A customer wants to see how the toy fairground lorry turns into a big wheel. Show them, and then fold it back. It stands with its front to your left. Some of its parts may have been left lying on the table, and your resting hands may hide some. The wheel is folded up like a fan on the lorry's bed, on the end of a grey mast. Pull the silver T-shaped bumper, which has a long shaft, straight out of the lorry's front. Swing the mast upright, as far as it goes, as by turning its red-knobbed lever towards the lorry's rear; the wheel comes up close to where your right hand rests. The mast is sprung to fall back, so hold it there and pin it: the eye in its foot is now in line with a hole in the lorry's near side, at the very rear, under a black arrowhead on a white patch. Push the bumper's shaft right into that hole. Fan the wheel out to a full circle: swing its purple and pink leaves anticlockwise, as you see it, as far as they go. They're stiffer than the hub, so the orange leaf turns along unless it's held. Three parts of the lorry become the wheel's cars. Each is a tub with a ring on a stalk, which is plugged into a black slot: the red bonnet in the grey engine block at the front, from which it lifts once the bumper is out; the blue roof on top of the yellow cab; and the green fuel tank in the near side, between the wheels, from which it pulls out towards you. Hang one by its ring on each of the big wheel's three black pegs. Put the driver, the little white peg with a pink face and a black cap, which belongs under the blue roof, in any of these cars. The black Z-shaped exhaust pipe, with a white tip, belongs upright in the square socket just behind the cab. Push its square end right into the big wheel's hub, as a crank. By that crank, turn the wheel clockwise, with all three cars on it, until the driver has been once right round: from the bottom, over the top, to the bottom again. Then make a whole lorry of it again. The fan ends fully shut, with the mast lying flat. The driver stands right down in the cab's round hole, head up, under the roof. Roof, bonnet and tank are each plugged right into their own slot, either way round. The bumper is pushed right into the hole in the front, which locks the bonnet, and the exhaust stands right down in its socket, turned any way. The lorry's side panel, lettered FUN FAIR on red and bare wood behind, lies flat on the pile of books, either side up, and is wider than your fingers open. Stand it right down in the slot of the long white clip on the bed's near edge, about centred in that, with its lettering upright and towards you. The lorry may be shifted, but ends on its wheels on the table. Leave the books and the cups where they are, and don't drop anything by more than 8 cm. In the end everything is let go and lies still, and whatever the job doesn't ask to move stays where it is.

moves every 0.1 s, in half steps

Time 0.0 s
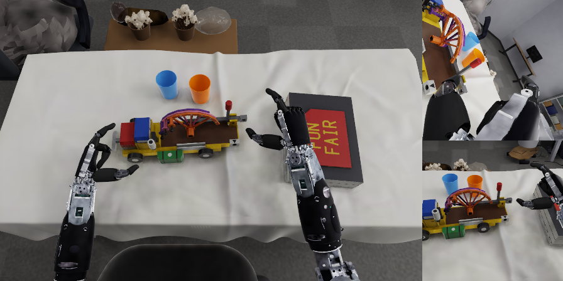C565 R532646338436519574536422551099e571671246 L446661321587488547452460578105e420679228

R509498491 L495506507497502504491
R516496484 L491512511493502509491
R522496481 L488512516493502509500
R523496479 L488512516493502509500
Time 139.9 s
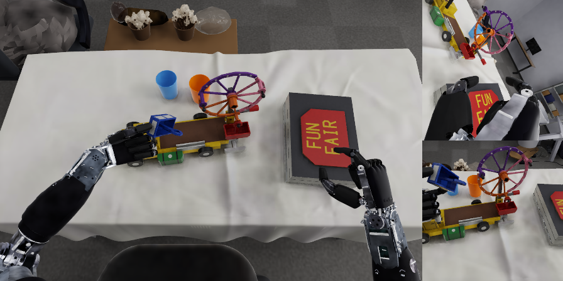C565 R566640303440522577537423552045e594659207 L475628318582445517541577550069e401656253

L525508491478500469490e521528493
L527510492478498471490
L527510492476498471490
L525512495476500469490
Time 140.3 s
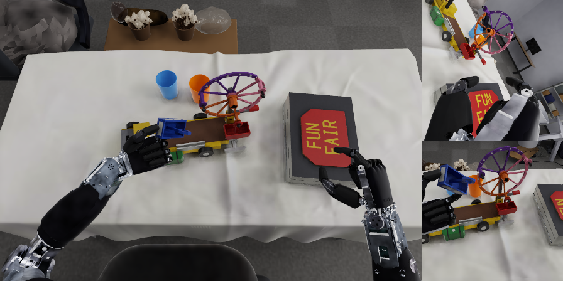C565 R566640303440522577537423552045e594659207 L480629317568432528558573538069e406663251

L526514497478500469490
L526518500478498469490
L527520502476498469490
L525520503476498471490
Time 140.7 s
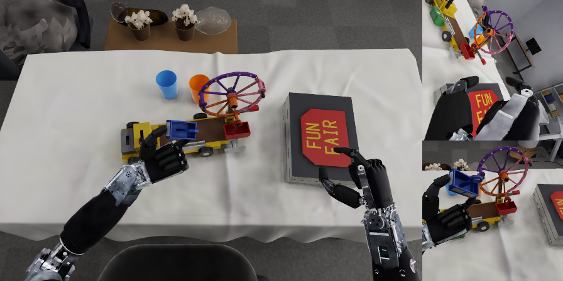C565 R566640303440522577537423552045e594659207 L485632317550424541573563527069e415670250

L523520505478498473490
L517516504485498482490
L515518506486498484490
L515522510483498478490
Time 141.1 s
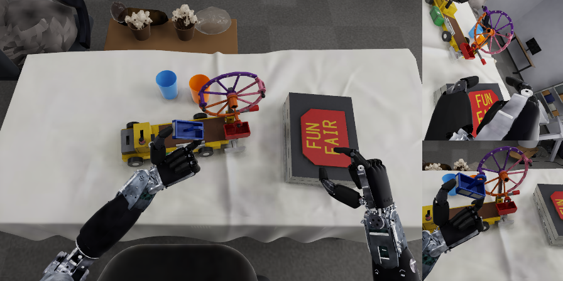C565 R566640303440522577537423552045e594659207 L488635319538422550582554522069e422674248

L517522510483498480490
L516520512483498482490
L514522514485498482490e545518486
L516524514485498482490e548520483
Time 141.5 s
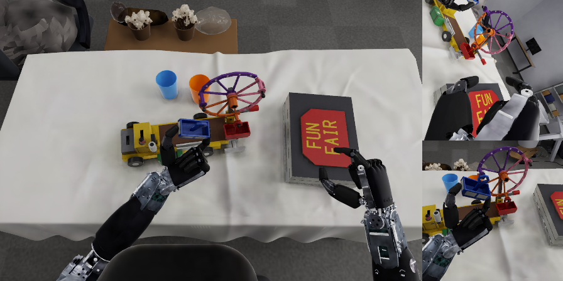C565 R566640303440522577537423552045e594659207 L491639321526424559588544518069e429677246

L511518509488498487490
L507516509490498489490
L506518515490498489490
L508518515490498489490
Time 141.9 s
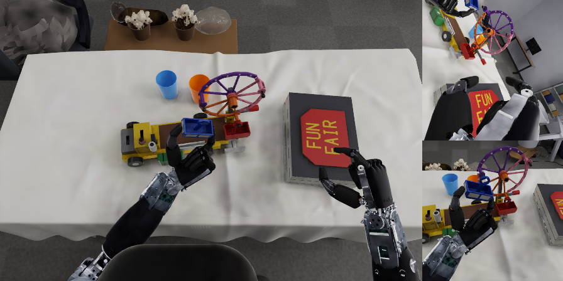C565 R566640303440522577537423552045e594659207 L493642324519426565591537516069e435679245

L508516513493498491490e533508491
L508514511493498491490e535508489
L507516509491498491490
L505510505493498495490
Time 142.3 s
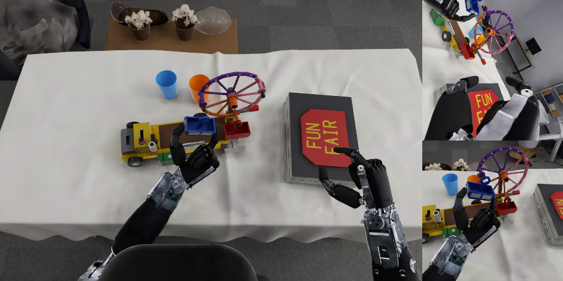C565 R566640303440522577537423552045e594659207 L494644326514428568593532515069e440680244

L503510508
L503512508496498497490
L503510508495500495490e523504493
L503508508e523504493
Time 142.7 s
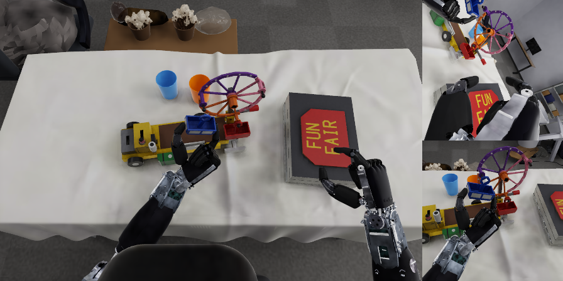C565 R566640303440522577537423552045e594659207 L494646327511429570594530515069e443680244

L503510508496498497490
L503510506
L505508505497498496490
L503508508497498496490
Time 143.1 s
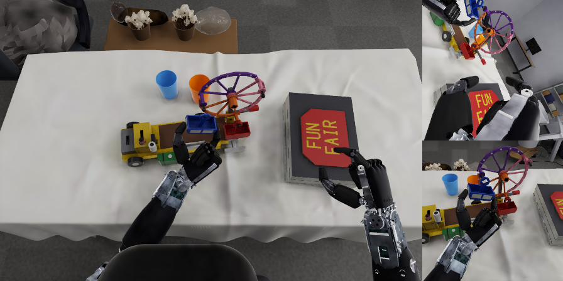C565 R566640303440522577537423552045e594659207 L495648329509431572595528516069e445680243

L505506505497500496490
L503508506497500496490
L503508506496500497490e521502493
L503508508e523502493
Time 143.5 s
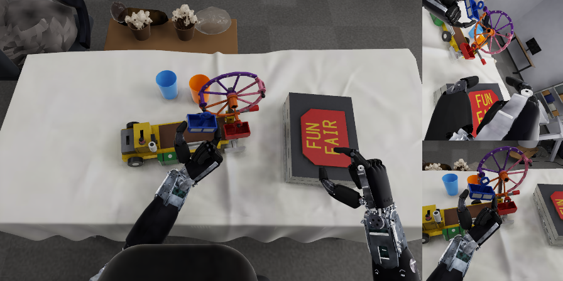C565 R566640303440522577537423552045e594659207 L495649330507432573595526516069e447680243

L505508505497498496490
L505508505
L502504502
hold
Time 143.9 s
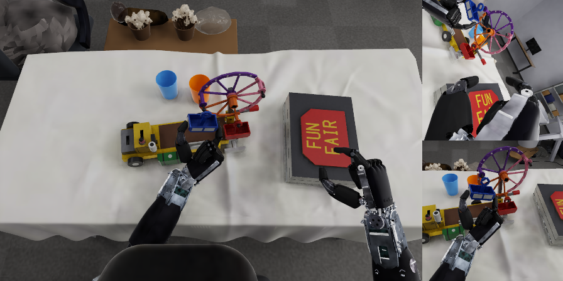C565 R566640303440522577537423552045e594659207 L496650331505432574595525516069e449680243

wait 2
L501500504498500498490
L499500508497500496490
L501500510
L501500510
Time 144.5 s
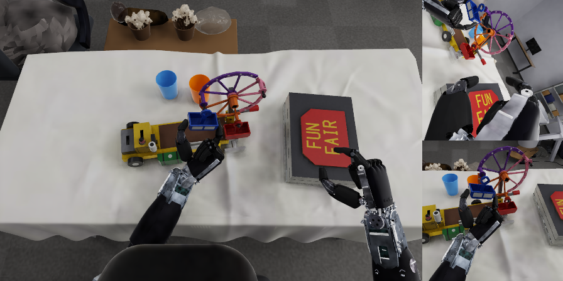C565 R566640303440522577537423552045e594659207 L496649332505433574596524516069e450680244

L498502512
L496504513
L497504510e514498500
L499502508e516498498
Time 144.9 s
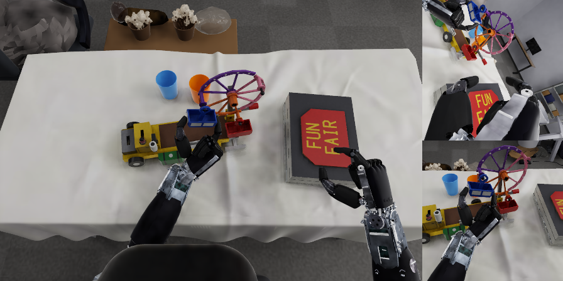C565 R566640303440522577537423552045e594659207 L495650334504433574596524516069e451679245

L501502508
L499502508
L501500508
L501504506
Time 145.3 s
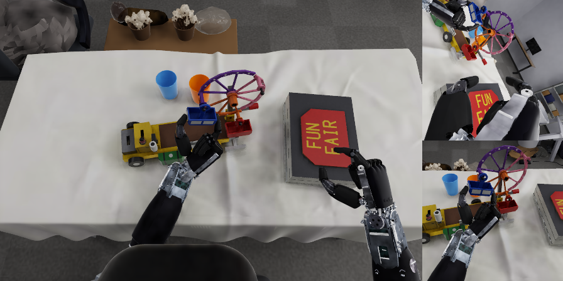C565 R566640303440522577537423552045e594659207 L495650336504433574596524516069e452679246

L499506506
L499504504
hold
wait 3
L501504504
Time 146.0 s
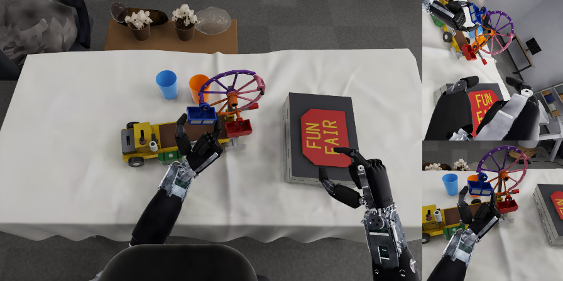C565 R566640303440522577537423552045e594659207 L495651336504433574596524516069e452678246

L499504508
L499502506500500500524
L499502504500500498524
L498502502500500498519
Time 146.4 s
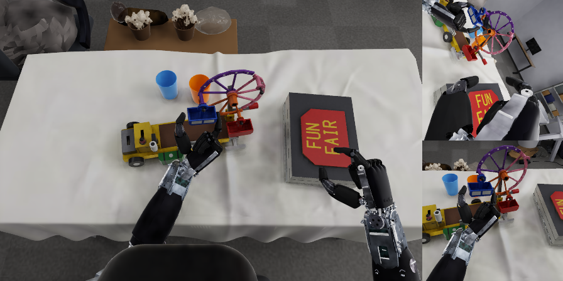C565 R566640303440522577537423552045e594659207 L495651337504433574596523516079e452678247

L500500500500500500506
hold
hold
hold
L499508490
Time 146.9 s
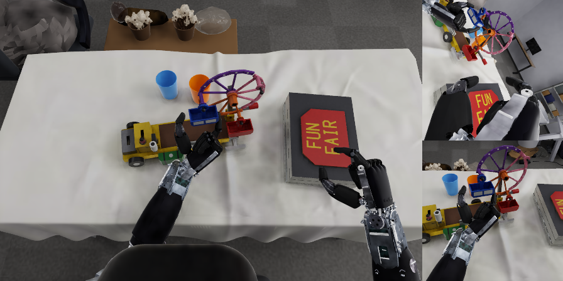C565 R566640303440522577537423552045e594659207 L495651337504433574596523516080e452678247

L500516482
L499522478
L500516482
L499508478504502501500
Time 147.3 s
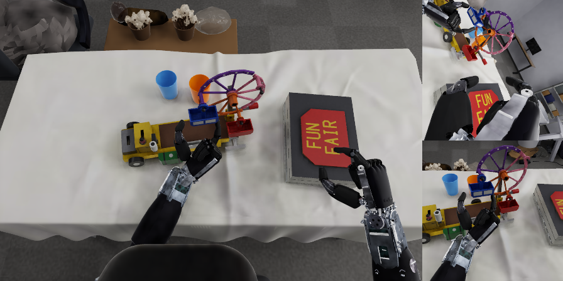C565 R566640303440522577537423552045e594659207 L494654333504433574596523516080e451680243

L496502472506504503500
L494504471507504505500
L496504470507504505500
L497502474506504503500
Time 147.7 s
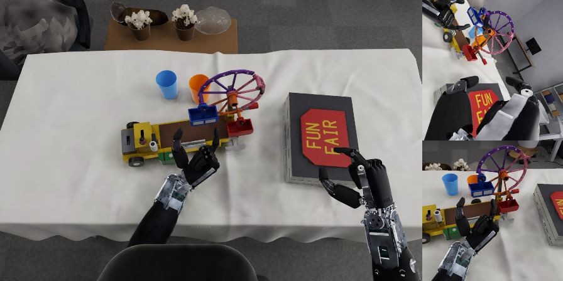C565 R566640303440522577537423552045e594659207 L494654327508429570596525514080e448681239

L497498474509504505500
L497496474513504508500
L494496473513506508500
L494496473513506506500e487504482
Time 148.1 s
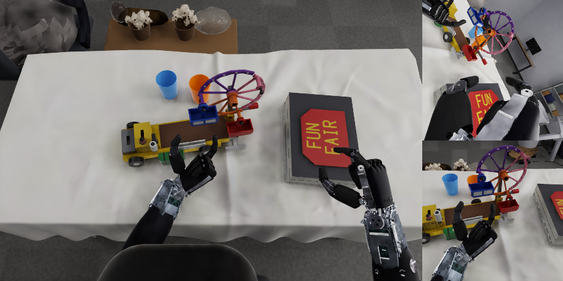C565 R566640303440522577537423552045e594659207 L493653322514424563595529513080e445682237

L494496473513504506500e488504484
L494496473513504508500
L496494472518506512500
L494494473518504512500
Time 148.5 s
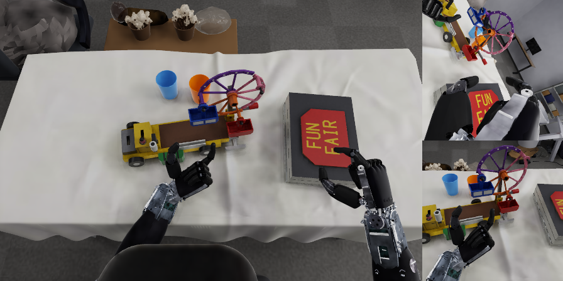C565 R566640303440522577537423552045e594659207 L492652316522418553593534514080e441682234

L495496478513504508500
L497496478517504508500
L497494474522504511500e457494510
L495494475522506513500e449490513
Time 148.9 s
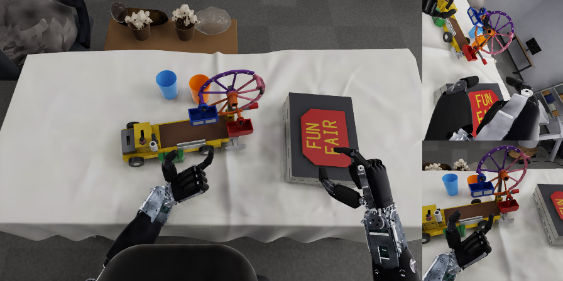C565 R566640303440522577537423552045e594659207 L491651311529413541591538516080e435682235

L495492475524506515500
L496490472526504515500
L497492480522504511500
L495494480524504513500e457484522
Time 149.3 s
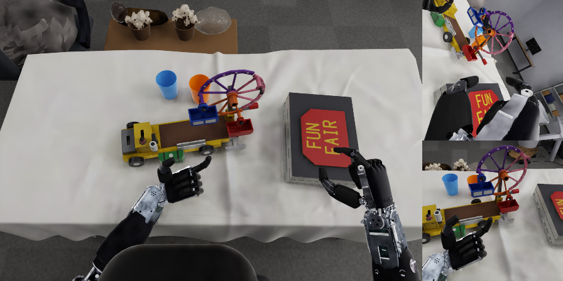C565 R566640303440522577537423552045e594659207 L490649306538411524588543521080e429680236

L497492476532504516500e449478529
L495492475537504517500
L495490476534502516500
L496494488519502509500
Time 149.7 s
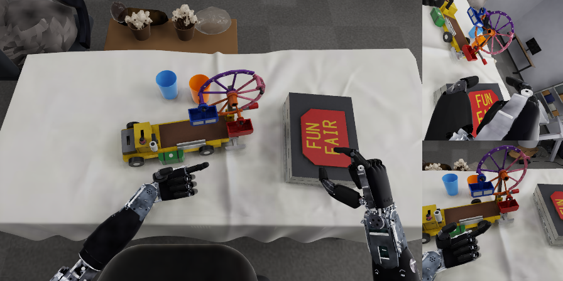C565 R566640303440522577537423552045e594659207 L489647302548412502583546530081e421676241

L498494488519502509500e473482522
L498494482530502512500e467476527
L497496490521502509500
L499496492519502509500
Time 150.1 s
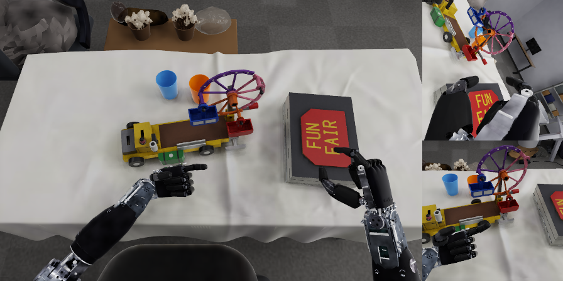C565 R566640303440522577537423552045e594659207 L488646299554417488581546537081e416673244

L498496486528502510500
L497494490521500509500
L497494492521500509500
L496494488530500510500
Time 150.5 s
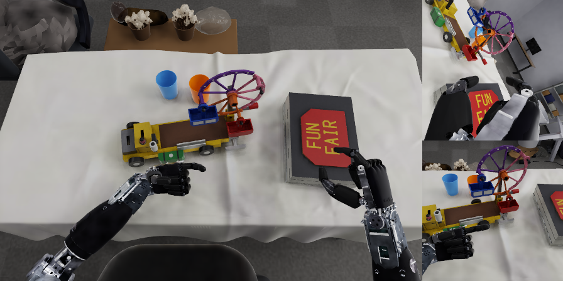C565 R566640303440522577537423552045e594659207 L487645297559424473578544545081e413670247

L497496492523502507500
L499496492519502508505
L499498492523500509505
L497496492523500507500
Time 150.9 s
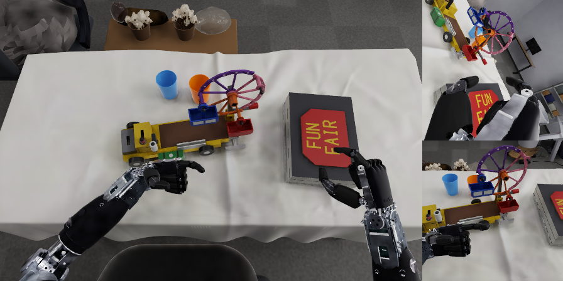C565 R566640303440522577537423552045e594659207 L487644295563433460575541552082e411667250

L497496496513500504500
L499496494515502506500
L499498492523502509500
L497496492525500507500
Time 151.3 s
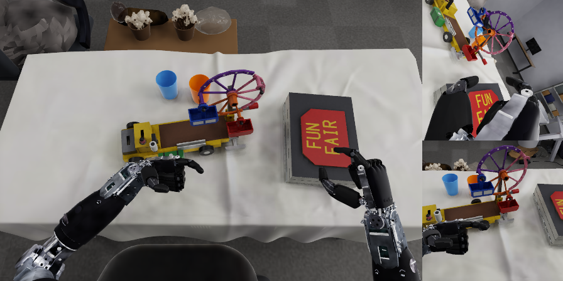C565 R566640303440522577537423552045e594659207 L486644294566443451574537557082e409665252

L497496492525500507500
L497496492529502508500e481470521
L497496494523502507500e481470521
L497496496528502510500
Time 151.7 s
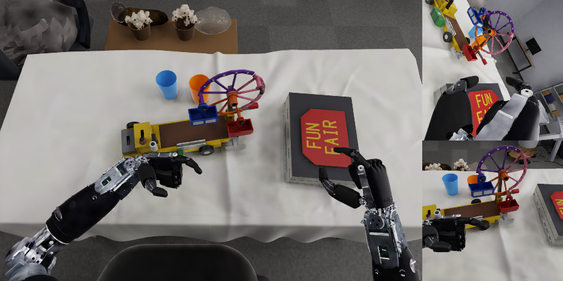C565 R566640303440522577537423552045e594659207 L486643293568456441572529563082e406660255

L497498494534502512500
L497496496521500505500
L497496494521500505500
L497498494534502510500e482466517
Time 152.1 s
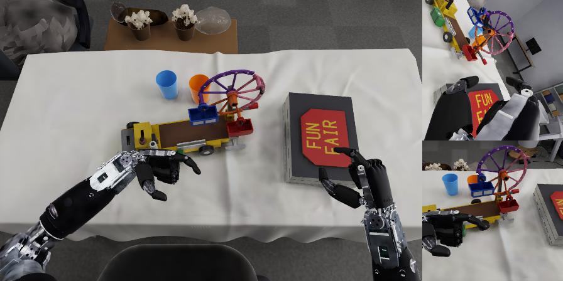C565 R566640303440522577537423552045e594659207 L485643291570473434571520567082e404657257

L497498496523502507500e486470516
L498498500506500503500
hold
hold
L500500498515500504500
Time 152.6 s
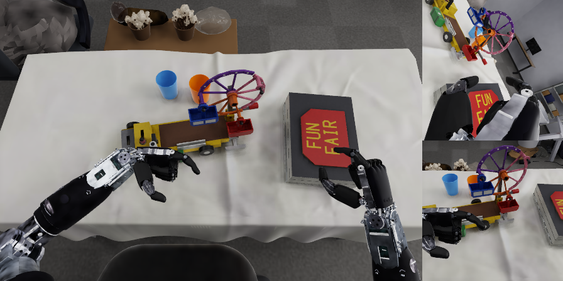C565 R566640303440522577537423552045e594659207 L485642291570481431571516568082e403653259

L497500496531502508500
L496498497538502511500
L496498497538502511500
L496498499538504509500e484456516
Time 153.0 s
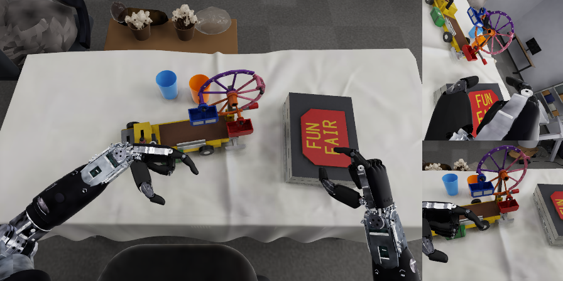C565 R566640303440522577537423552045e594659207 L484643290570504428572502570082e401648261

L496498499538504509500e484452516
L496500501538502513500
L496500501536502511500
L496500501538504511500
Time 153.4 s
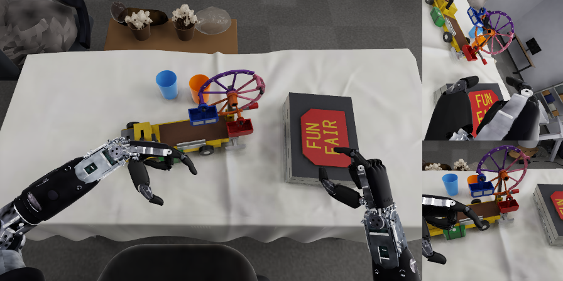C565 R566640303440522577537423552045e594659207 L483643290567530432573489567082e398641263

L496502501538504511500
L496502503536504511500e491462507
L495504505536504511500e491458507
L495504507538504513500
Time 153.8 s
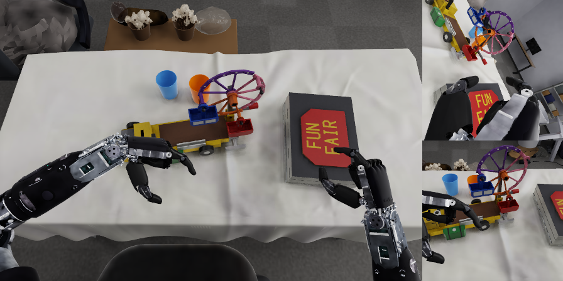C565 R566640303440522577537423552045e594659207 L482644291561553441577478560082e397634264

L497506504538504511500
L497506506536504511500
L495508509536504513500
L495510509536504513500
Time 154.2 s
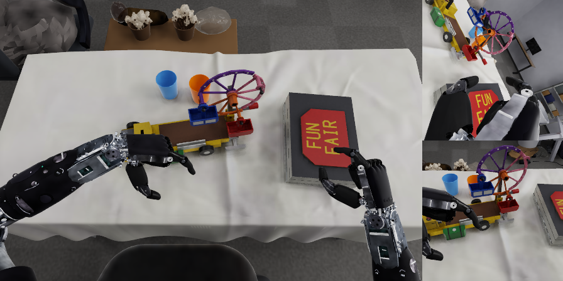C565 R566640303440522577537423552045e594659207 L481646293554572457581470551082e396630265

L495510509536506513500
L495512511534506516500
L496514513534504516500
L496516515534504516500
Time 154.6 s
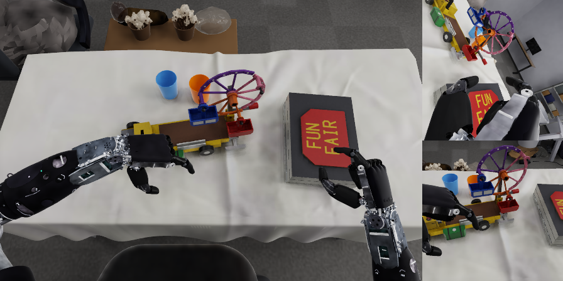C565 R566640303440522577537423552045e594659207 L480649296544587477586467540082e396627265

L494516515534506516500
L494516515530506516500
L496518517528504516500
L498516512522502511500
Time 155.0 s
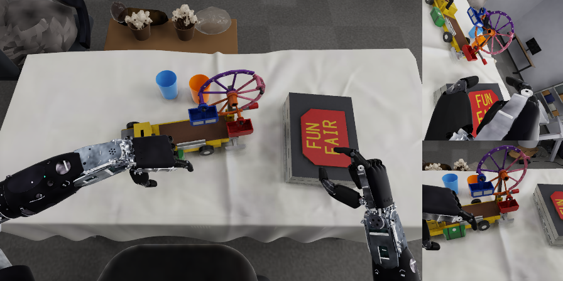C565 R566640303440522577537423552045e594659207 L479652299533594496591470530082e396626266

L497516510519502509500
L496518515522502513500
L498518514520502513500
L498518514518502512500
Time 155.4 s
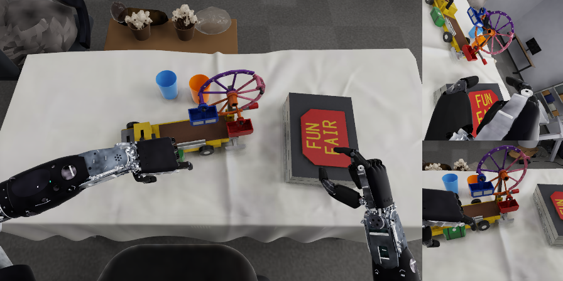C565 R566640303440522577537423552045e594659207 L478656302524597510594474524082e397625267

L498520516518502512500
L498520518518502512500
L498516514513502510500
L498516512511500509500
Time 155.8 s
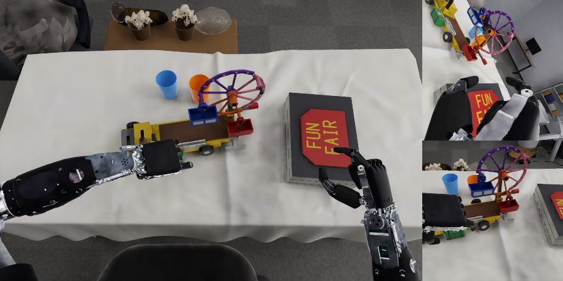C565 R566640303440522577537423552045e594659207 L477660305516596521596479520082e398625268

L498520516513500510500
L496522519514500512500
L496522519513500510500
L498516512509500507500
